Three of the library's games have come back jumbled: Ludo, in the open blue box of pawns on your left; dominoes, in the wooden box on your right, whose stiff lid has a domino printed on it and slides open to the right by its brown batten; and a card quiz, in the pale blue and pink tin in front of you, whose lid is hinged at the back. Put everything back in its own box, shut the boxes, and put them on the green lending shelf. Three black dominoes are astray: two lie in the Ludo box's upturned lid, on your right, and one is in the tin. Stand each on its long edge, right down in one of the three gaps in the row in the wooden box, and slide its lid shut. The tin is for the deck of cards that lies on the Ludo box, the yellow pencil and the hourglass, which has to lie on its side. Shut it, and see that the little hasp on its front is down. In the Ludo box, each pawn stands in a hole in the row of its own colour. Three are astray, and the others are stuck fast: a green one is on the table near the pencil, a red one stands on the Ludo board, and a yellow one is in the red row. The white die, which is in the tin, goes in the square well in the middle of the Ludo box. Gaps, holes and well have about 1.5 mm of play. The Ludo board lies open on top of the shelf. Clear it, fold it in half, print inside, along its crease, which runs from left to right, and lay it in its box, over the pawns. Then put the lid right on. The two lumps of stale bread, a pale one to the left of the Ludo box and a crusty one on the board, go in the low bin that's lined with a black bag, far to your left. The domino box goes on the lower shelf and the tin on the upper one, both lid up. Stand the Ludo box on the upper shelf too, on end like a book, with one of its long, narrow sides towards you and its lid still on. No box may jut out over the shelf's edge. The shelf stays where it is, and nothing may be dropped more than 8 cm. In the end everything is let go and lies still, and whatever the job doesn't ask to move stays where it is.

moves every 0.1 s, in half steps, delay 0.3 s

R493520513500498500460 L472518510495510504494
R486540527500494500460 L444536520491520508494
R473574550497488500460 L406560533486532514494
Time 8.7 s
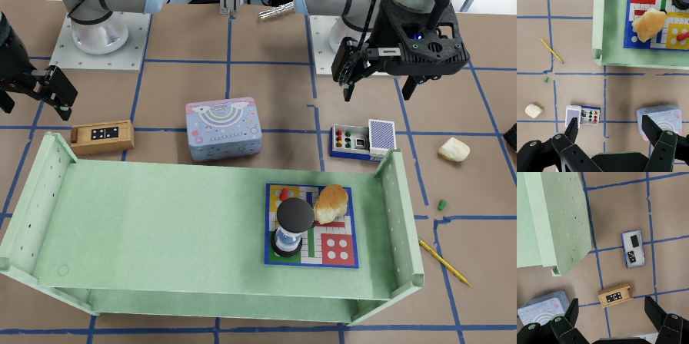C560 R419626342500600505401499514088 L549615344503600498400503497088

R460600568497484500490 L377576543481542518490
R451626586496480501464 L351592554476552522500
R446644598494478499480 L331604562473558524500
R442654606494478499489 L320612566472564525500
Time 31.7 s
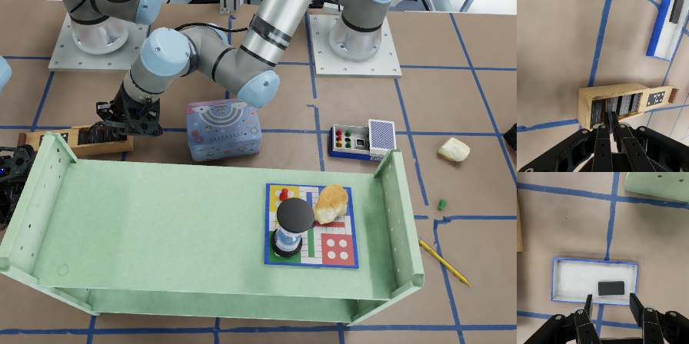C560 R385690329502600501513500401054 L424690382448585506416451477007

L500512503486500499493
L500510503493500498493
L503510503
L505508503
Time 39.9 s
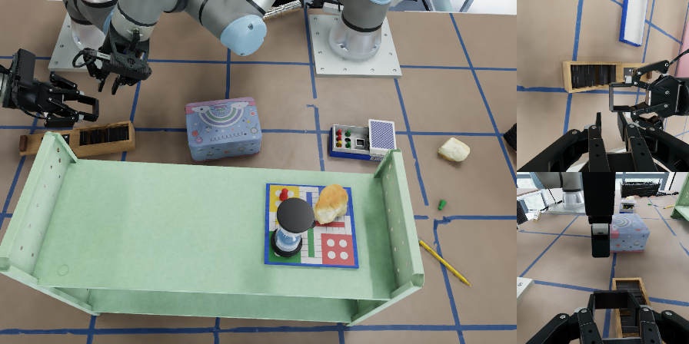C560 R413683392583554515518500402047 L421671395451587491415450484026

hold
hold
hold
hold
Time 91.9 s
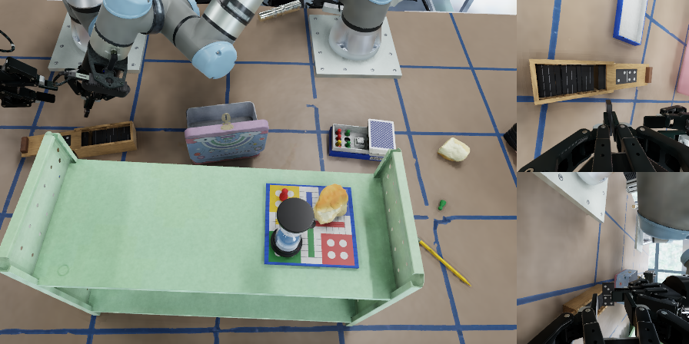C560 R390674395585550517549413510040 L408681392450586490416449482007

R493496498
R496498498
hold
hold
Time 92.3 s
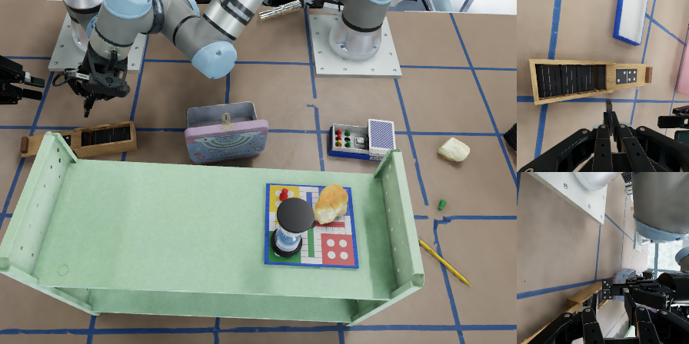C560 R386671394585550517549413510040 L408681392450586490416449482007

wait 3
L501508482508500501493
L504518463516500500493
L508528440524500501493
L511538424531500500493
L511540422532498502493
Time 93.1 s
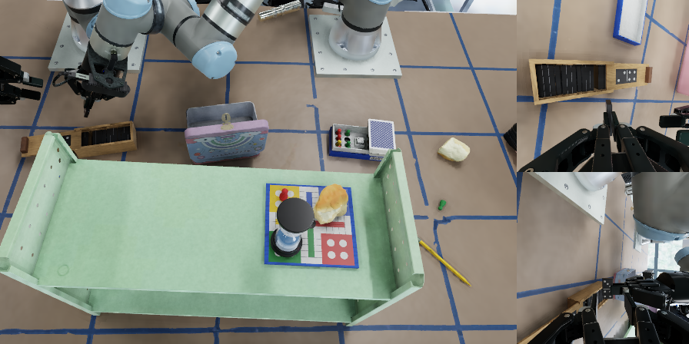C560 R386671394585550517549413510040 L408681392450586491416449481007

L512538423531498503493
L509536444523498502493
L507534464514500501493
L504530479508500501493
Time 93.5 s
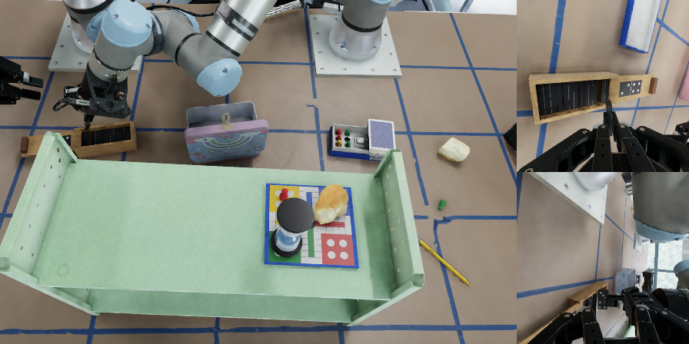C560 R386671394585550517549413510040 L409685384449586500416451476007

L503526487
L502520490
L502514490
L502510493
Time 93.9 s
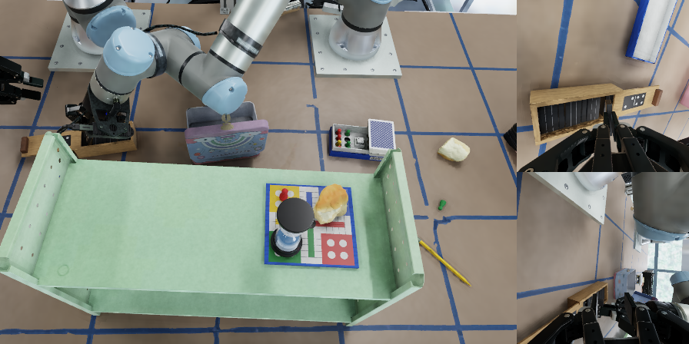C560 R386671394585550517549413510040 L409688378448585506417452472007

L501506494
L500508497489500496493
L500510500477500493493
L500514503465500492493
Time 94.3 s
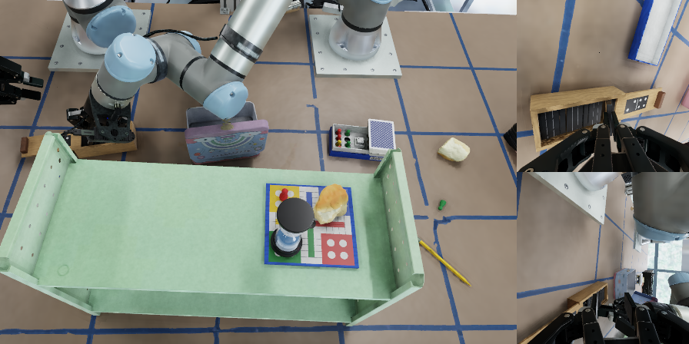C560 R386671394585550517549413510040 L410690378448585507417452472007

L501518507458500490493
L501516504465500492493
L501514504475500495493
L501510502487500497493
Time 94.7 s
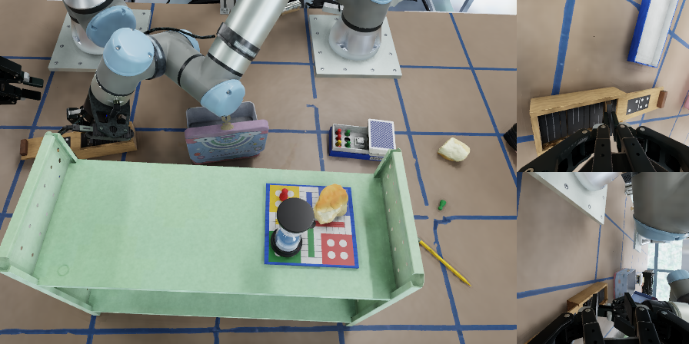C560 R386671394585550517549413510040 L410691377450587501416452475007

L501508502493500498493
L504506502
L504506502
L507506502
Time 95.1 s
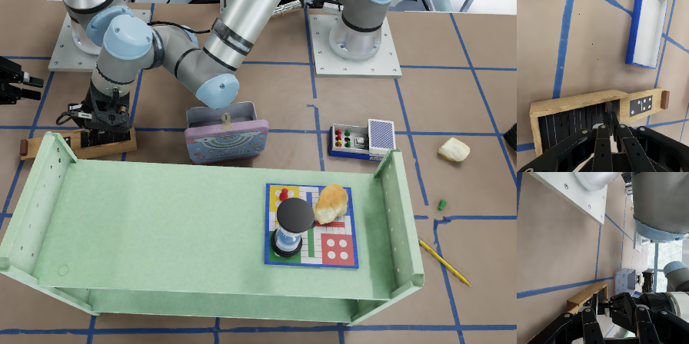C560 R386671394585550517549413510040 L409692378452587490415451481007

L507504502
L507504502
L506502501
L500500500505500481493
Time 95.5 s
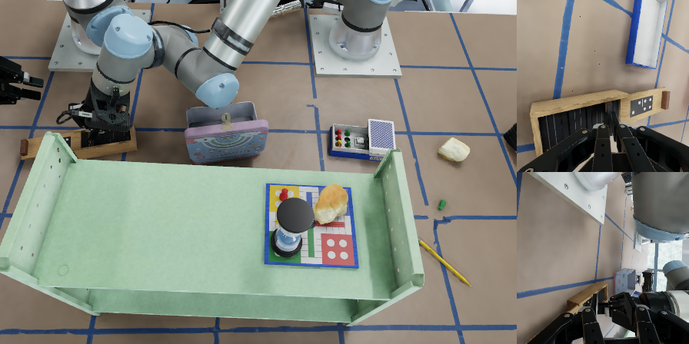C560 R386671394585550517549413510040 L410692378452587489415451482007

L496500498510500461493
L493498498513500443493
L492500499516500431493
L493502501516500425493
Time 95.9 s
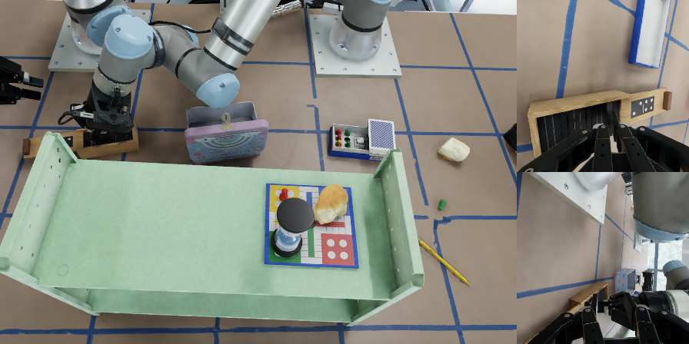C560 R386671394585550517549413510040 L410693378455589490413454481007

L493502501518500421493
L496504501512500439493
L498506501509500457493
L500510503504500476493
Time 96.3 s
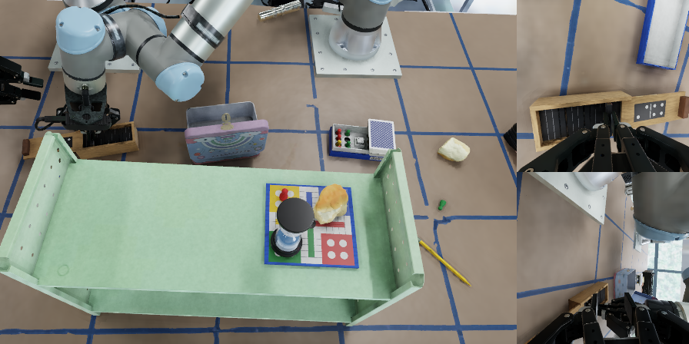C560 R386671394585550517549413510040 L409693377479598496405479479007

L500512503503500487493
L500512503
L500510503
L500508500502500499514
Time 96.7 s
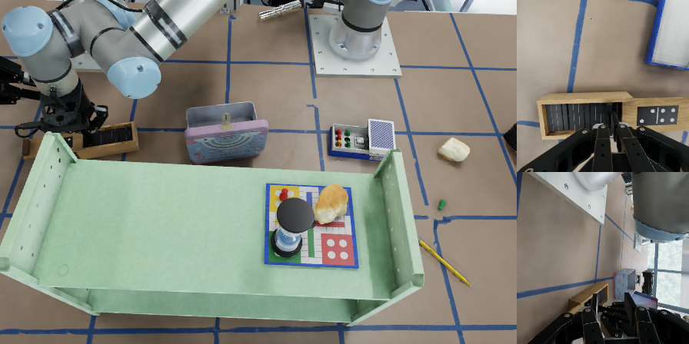C560 R386671394585550517549413510040 L409693377500600500402500479007

L500506500500500500508
L500504500500500500508
L500502500500500500508
hold
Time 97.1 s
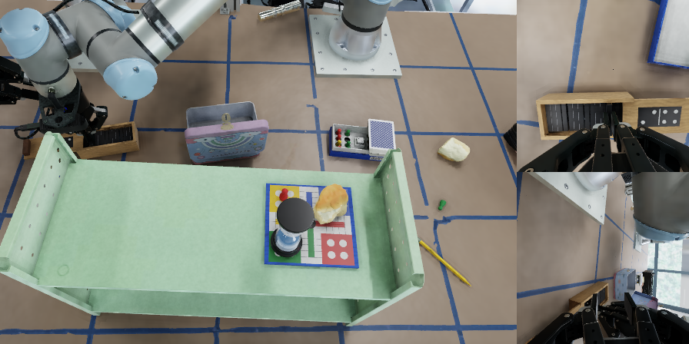C560 R386671394585550517549413510040 L409694378502600500402502479007

hold
hold
hold
hold
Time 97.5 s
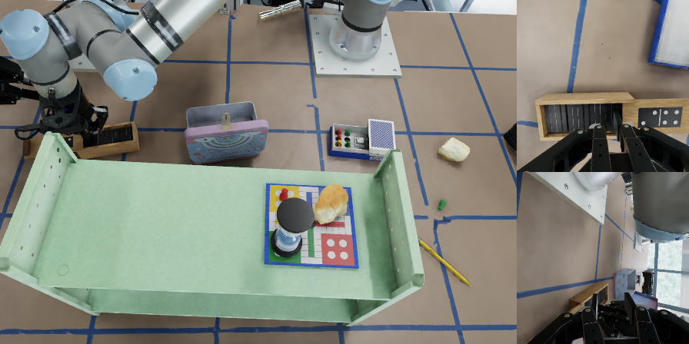C560 R386671394585550517549413510040 L409695378502600500402502479015

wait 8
L500472500
L500444500
L543420499500480500540
L584402499498460501540
L630396498498438501540
L665396500498422501540
L683394501498412501540
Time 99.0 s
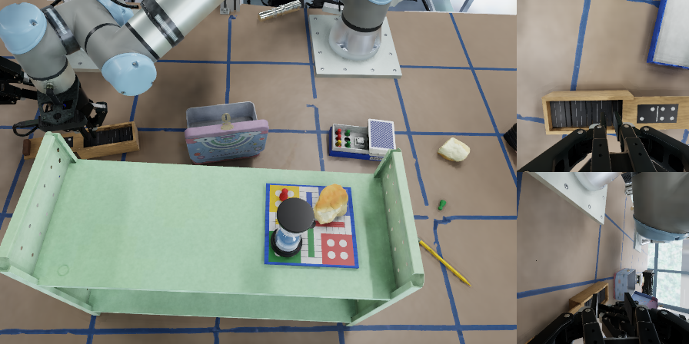C560 R386671394585550517549413510040 L410690378502600501403502477015

L693394500498408501540
L699394501498406501530
L700394503498406501530
L700394503500406500524
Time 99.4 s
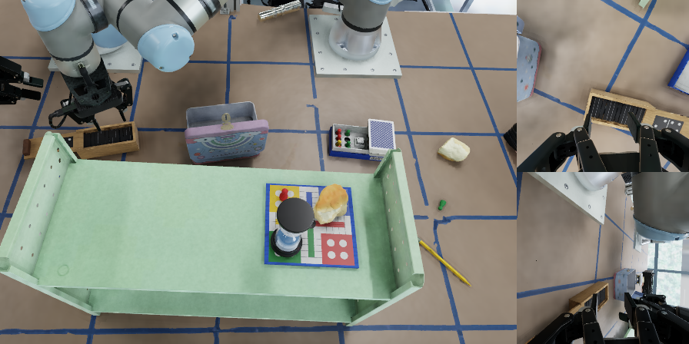C560 R386671394585550517549413510040 L428677377501600501414502449055

L702396501500406500512
L702396501500404500500
L702396501499404498500
L706404503497402500500
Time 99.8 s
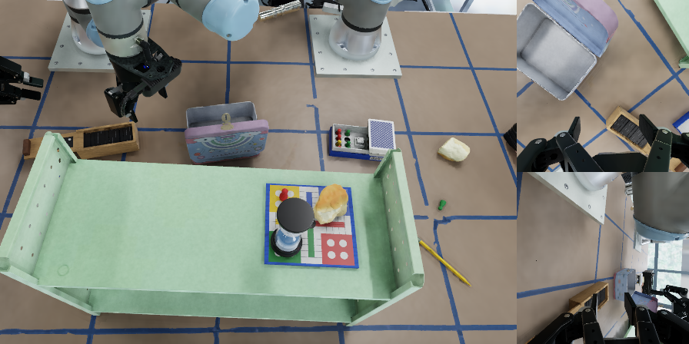C560 R386671394585550517549413510040 L452664377501600500440501420083

L709414503497402500500
L714444504497400500500
L719472503498398501500
L716512503500398500500
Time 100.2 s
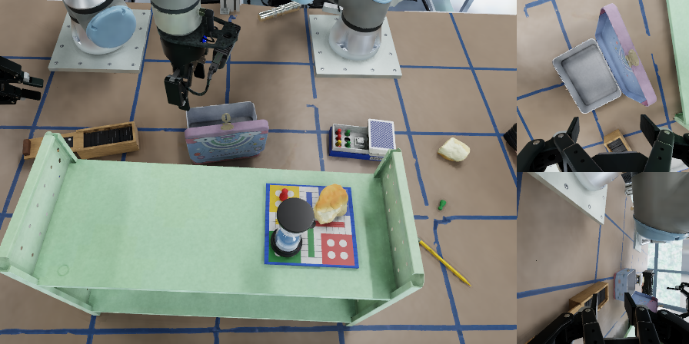C560 R386671394585550517549413510040 L476652377501600501476501403085

L714544504500400500500
L709568503500402500500
L706584503500404500500
L706592503498404501500
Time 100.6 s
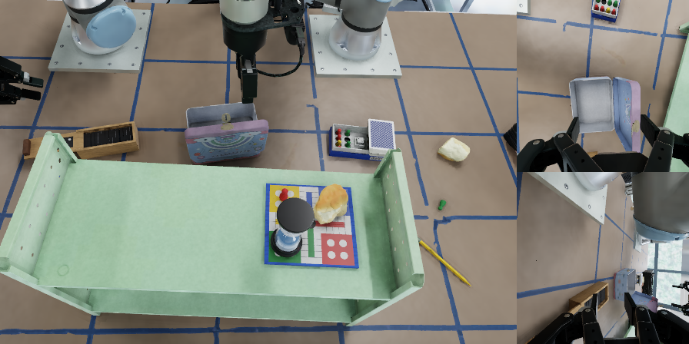C560 R386671394585550517549413510040 L503648377501600500518500402085

L705596502498404501500
L703596503498404501500
L703598503498404501500
L703598503500404500500
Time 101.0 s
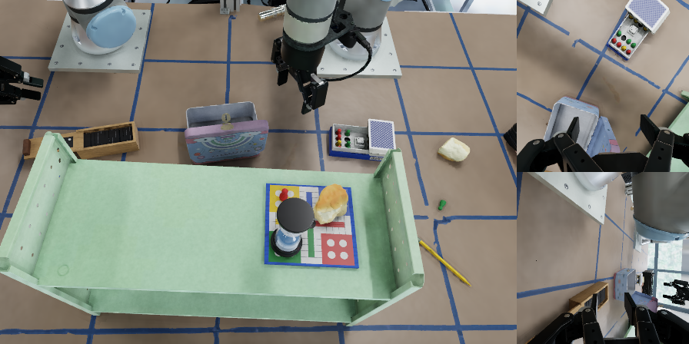C560 R386671394585550517549413510040 L528657377501600501556500417085

L703598503500404500500
L693594503500410500500
L686588504500414500500
L657576504500426500500
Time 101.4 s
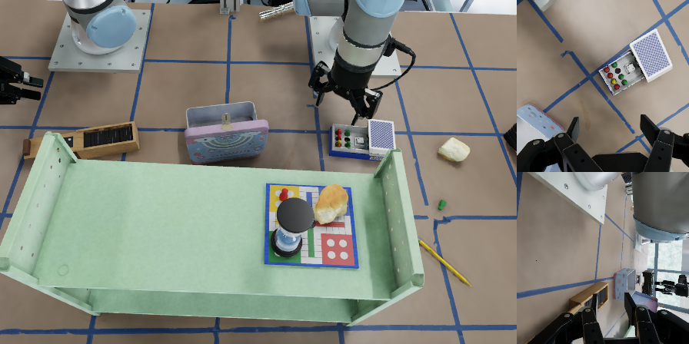C560 R386671394585550517549413510040 L552669377500600500584500445085

L635566504500438500500
L592546503500456500500
L558530502500472500500
L531516500500486500500
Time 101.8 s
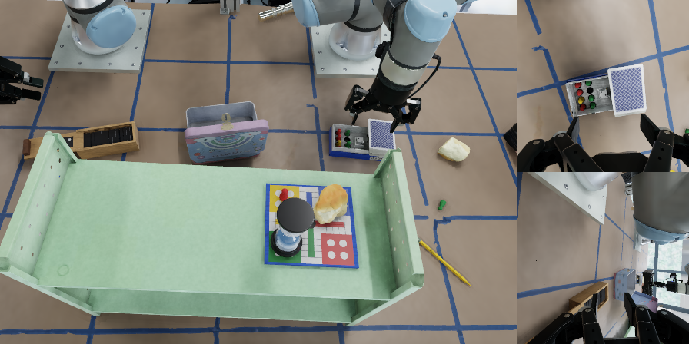C560 R386671394585550517549413510040 L575679377500600500598500478085

L516508500500492500500
L507504499
hold
hold
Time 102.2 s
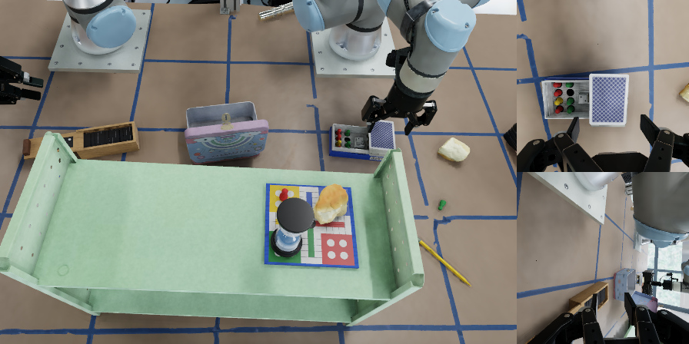C560 R386671394585550517549413510040 L583683378500600500600500493085

hold
hold
hold
L494520512500504500500
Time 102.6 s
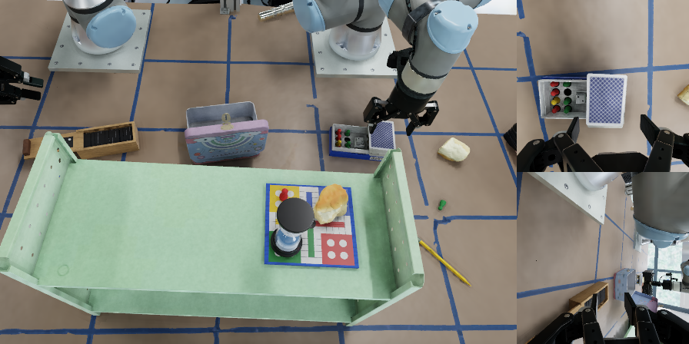C560 R386671394585550517549413510040 L584684378500600500600500494085

L493544523
L493558523
L495566519
L497554513
L501540507
L501526504
L501514502
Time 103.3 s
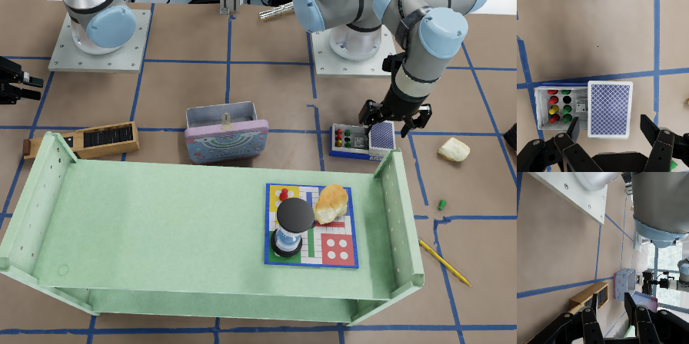C560 R386671394585550517549413510040 L583690380500600500600500493085

L501508502500500500460
L500504500500500500460
L500502500500500500460
hold
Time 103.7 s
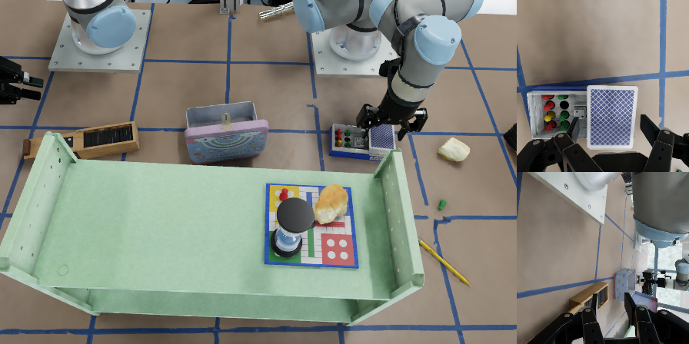C560 R386671394585550517549413510040 L583694381500600500600500493085

L500500500500500500460
L500500500500500500460
L500500500500500500460
L500500500500500500460
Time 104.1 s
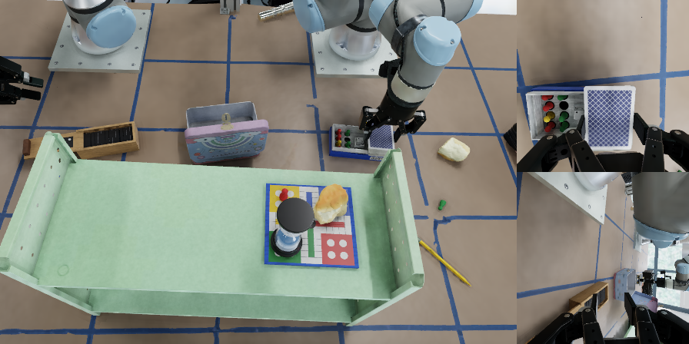C560 R386671394585550517549413510040 L583694381500600500600500493068

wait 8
L498472501
L496442501
L444438507500496500490
L395442510499494498490
L342456517499490498490
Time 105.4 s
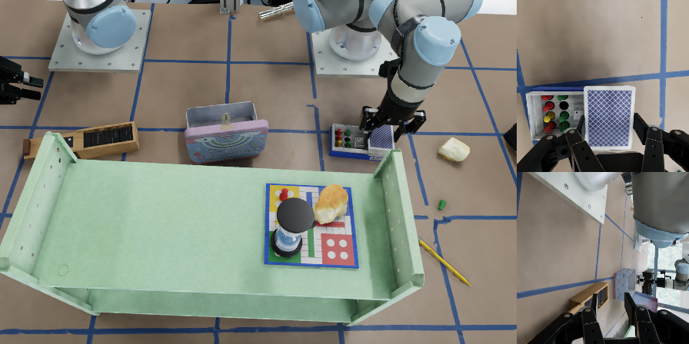C560 R386671394585550517549413510040 L583694381500600500600500493068

L307468522500488500490
L287474526500486500490
L277478526498486501490
L271480528498486501490
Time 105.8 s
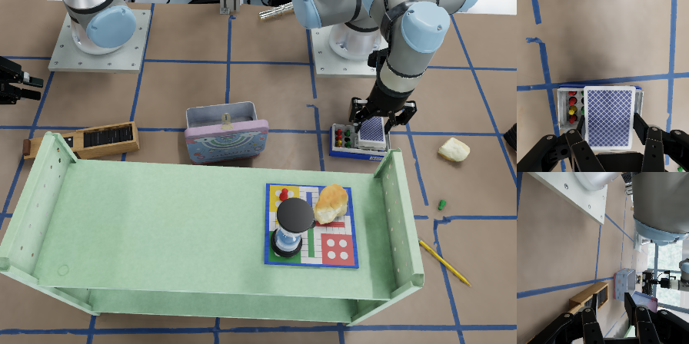C560 R386671394585550517549413510040 L573687382500600500600500495068

L269482530500486500490
L267484529500484500490
L265484531500484500490
L265484531500484500490
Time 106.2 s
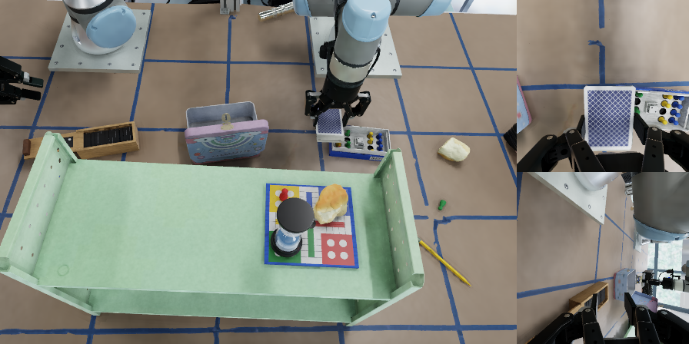C560 R386671394585550517549413510040 L546685385500600500600500501068

L265484531499484498490
L273486522499486498490
L280490511500486500490
L331500485500488500490
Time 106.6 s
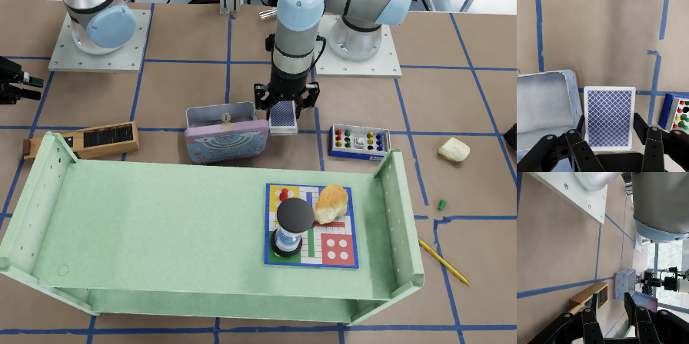C560 R386671394585550517549413510040 L518683388500600500600500507068

L382510462500488500490
L429510463500492500490
L462508469
L479504481
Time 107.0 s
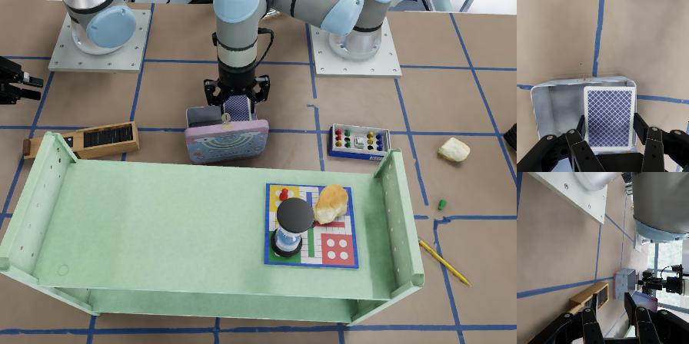C560 R386671394585550517549413510040 L493682389500600500599500513068

L490500490
L495500494
L497498497
hold
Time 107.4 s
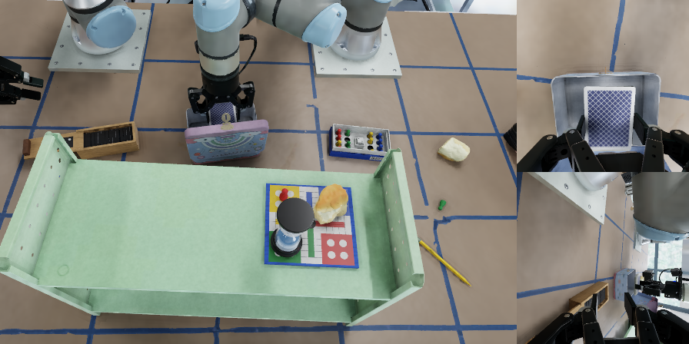C560 R386671394585550517549413510040 L487683385500600500599500516068

hold
hold
hold
L504526505500498500490
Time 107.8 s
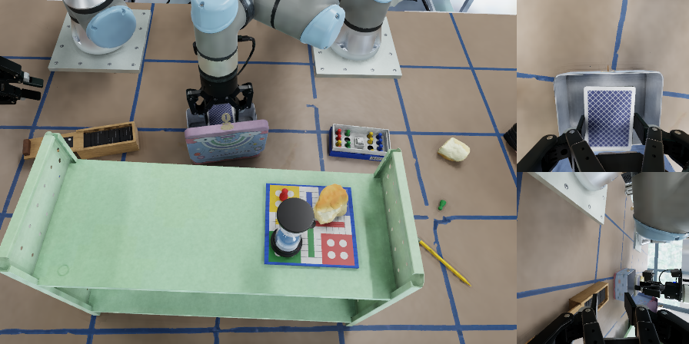C560 R386671394585550517549413510040 L486683384500600500599500516068

L505550506497496500490
L505584506
L504612505
L503610503
L503604503
L503574503
L503548503
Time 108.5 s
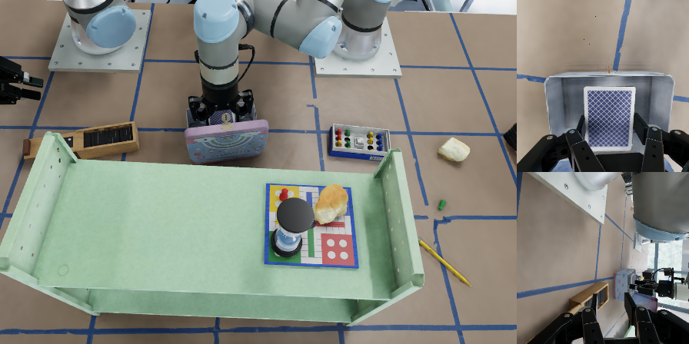C560 R386671394585550517549413510040 L487691385500600499598500517068

L501528502500500500514
L501516502500500500509
L501508502500500500509
L501506502502500499509
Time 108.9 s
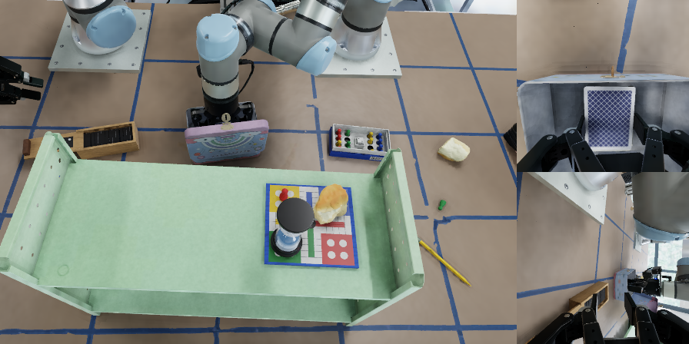C560 R386671394585550517549413510040 L487701385500600499598500518068

L501502502502500499509
hold
hold
L499496498
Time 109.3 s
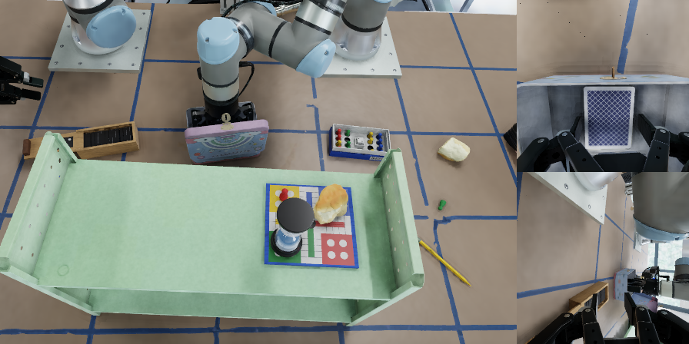C560 R386671394585550517549413510040 L487703385500600499598500518078

L499496498
hold
hold
hold
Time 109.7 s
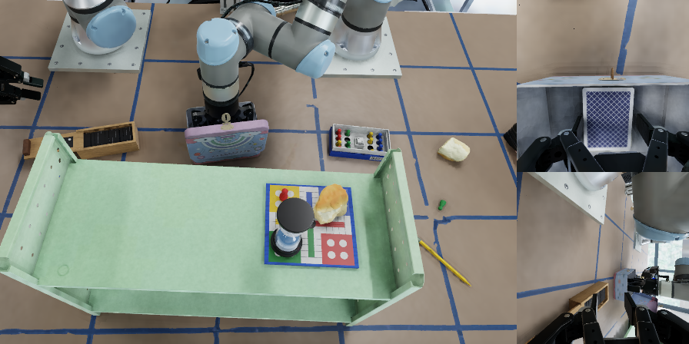C560 R386671394585550517549413510040 L487703385501600499598499518076

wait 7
L501474502
L501446502
L503406500
L506372498
L556384493500494500460
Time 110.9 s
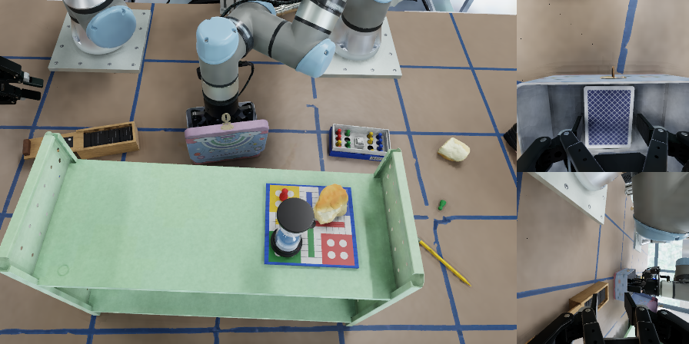C560 R386671394585550517549413510040 L487702385501600499598500518076

L606404488501490502460
L657438484501486502460
L692466483501482502490
L711484481500482500468
